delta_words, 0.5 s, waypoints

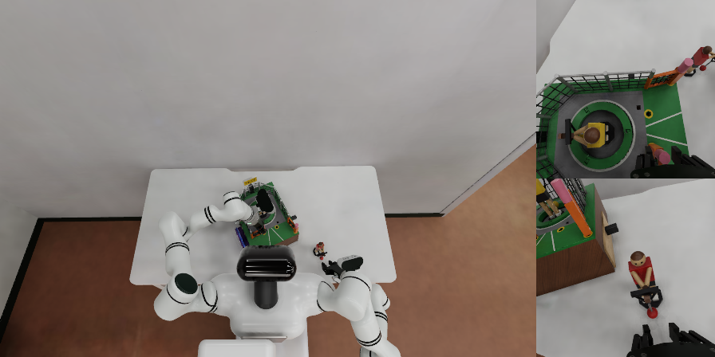R 231 1394 322, -39 75 53, 92 25 31, 29. L -51 1247 449, 26 96 11, 37 0 -93, 30. Camera 1441, -2 88 48, 100 2 0

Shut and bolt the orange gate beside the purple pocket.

R right 27 up 18 near 5 cw 1 open 30 L left 5 up 32 near 2 tipaway 0 open 3
